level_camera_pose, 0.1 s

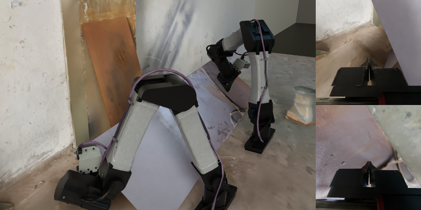R 342 546 1495, 48 78 40, 41 21 -89, 0. L -221 577 775, -40 17 90, 91 2 41, 0. Camera 631, -1 39 92, 100 1 0
R585637624548578540541521411000 L445644444460517590591502541000

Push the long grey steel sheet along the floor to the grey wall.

R579639629537581545541529414000 L450645451467515593594497534000
